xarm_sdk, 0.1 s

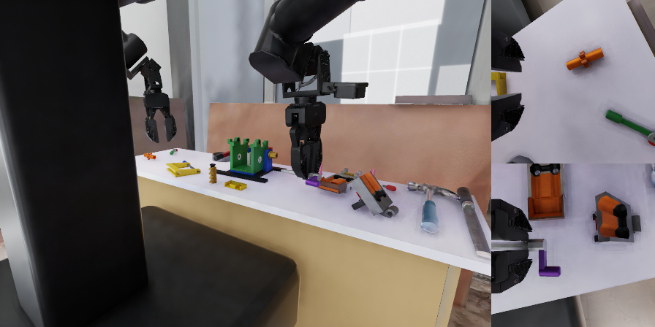R 196 -250 62, 7 -8 -99, -97 23 -8, 13. L 217 314 89, -5 -21 -98, 90 -43 4, 30. Camera -368 -459 231, 80 55 -25, 57 -82 0
right.set_servo_cartesian([196.1, -249.9, 61.5, -175.2, -3.3, -103.8])
right.set_gripper_position(129)
left.set_servo_cartesian([217.4, 314.0, 89.1, 177.5, 12.2, 64.1])
left.set_gripper_position(310)

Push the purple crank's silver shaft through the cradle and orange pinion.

right.set_servo_cartesian([196.1, -249.9, 61.6, -175.2, -3.3, -103.7])
right.set_gripper_position(0)
left.set_servo_cartesian([219.6, 345.7, 84.9, 178.1, 12.1, 70.2])
left.set_gripper_position(323)
